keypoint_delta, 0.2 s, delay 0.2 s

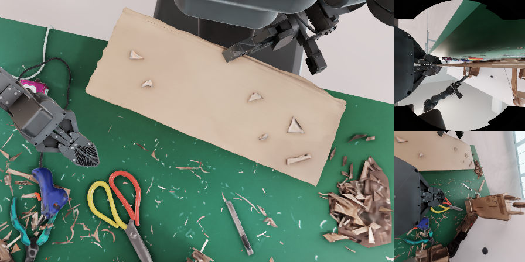R -201 795 98, 53 72 -44, -65 2 -76, 0. L 73 916 353, -89 -4 -46, 6 -100 -3, 3. Camera 983, 0 98 19, 100 0 0

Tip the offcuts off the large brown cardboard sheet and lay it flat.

R460415477508485487508484487 L507472426516478480511469481
